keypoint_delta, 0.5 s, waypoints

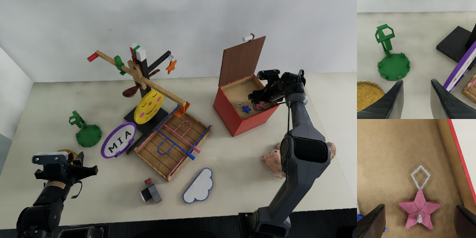R 368 728 500, -3 94 34, 100 -1 10, 67. L -308 625 208, -7 56 82, 100 1 7, 24. Camera 895, 2 88 48, 100 -2 0

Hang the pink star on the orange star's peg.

R500526508504500501495500499 L500500500496500500505500500
